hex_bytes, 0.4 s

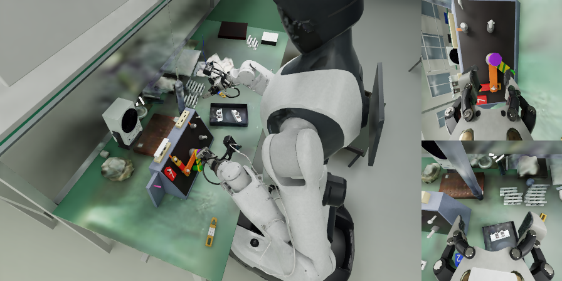R -27 787 952, -80 56 19, 25 3 97, 120. L -26 838 570, -47 51 72, 54 81 -22, 53. Camera 995, 0 79 62, 100 0 0

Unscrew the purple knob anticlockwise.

80080080080080080000089483D84F80B84292391C
